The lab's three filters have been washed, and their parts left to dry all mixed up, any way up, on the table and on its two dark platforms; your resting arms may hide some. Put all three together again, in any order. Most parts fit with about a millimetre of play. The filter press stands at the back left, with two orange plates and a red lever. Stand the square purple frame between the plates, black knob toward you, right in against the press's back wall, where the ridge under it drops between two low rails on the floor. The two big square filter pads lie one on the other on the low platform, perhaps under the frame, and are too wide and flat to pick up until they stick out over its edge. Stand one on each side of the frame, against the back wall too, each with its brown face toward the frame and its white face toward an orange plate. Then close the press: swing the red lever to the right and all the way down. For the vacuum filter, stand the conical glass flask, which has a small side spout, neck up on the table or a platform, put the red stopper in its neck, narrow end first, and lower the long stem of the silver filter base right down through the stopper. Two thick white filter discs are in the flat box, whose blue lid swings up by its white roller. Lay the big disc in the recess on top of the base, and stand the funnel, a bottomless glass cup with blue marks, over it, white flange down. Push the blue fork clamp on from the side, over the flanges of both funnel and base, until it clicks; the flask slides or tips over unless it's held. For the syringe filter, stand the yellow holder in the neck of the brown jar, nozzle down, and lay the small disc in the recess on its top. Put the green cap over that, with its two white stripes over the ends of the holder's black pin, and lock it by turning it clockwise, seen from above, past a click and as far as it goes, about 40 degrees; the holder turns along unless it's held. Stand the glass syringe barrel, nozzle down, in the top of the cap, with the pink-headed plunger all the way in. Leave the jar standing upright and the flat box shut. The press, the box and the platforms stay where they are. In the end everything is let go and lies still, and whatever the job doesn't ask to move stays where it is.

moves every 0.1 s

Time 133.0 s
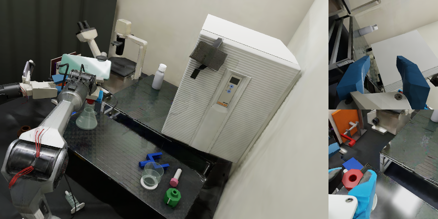C530 R466620454493560580600499509035 L442624478579484559507407465051

R499517497495500501490
R499517497495500501490
R500516497495500500490
R500500500500500500490
R500500500
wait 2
R500498499
R500495499
R500496499
R500496497497500500490
R500496496495500500490
R500496498496500500490
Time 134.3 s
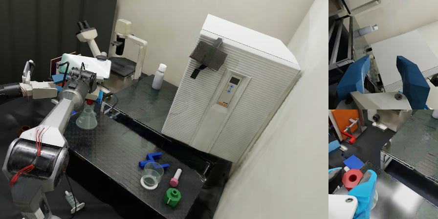C530 R466622453493564577600500509035 L442624478579484559507407465051

R500495500
R500488502
R500483502504500501490
R500484502504500500490
R501489502504500500490
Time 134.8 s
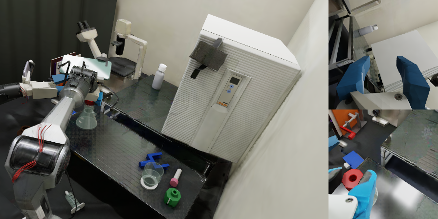C530 R466623453493566575600500509035 L442624478579484559507407465051

R500494501503500500490
R500496501
R500499501503500500490
R500500502503500500490
R500498502503500500490
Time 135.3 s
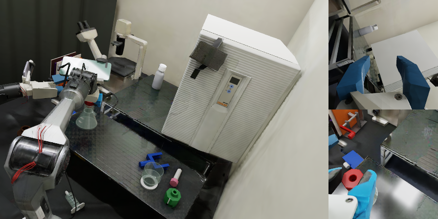C530 R466624452493565575600500509035 L442624478579484559507407465051

R500500502
R500503502
R500503502
R500503501
R500503501
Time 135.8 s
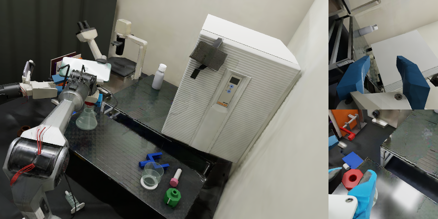C530 R466624453493564577600500509035 L442624478579484559507407465051

R500503501
R500503501
R500502501
R500502501
R500502500
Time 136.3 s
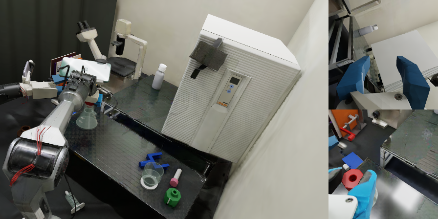C530 R466624453493563577600500510035 L442624478579484559507407465051

R500502500
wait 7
R500500499
R501498498
R500498498
R500499498
R500499498500500500517
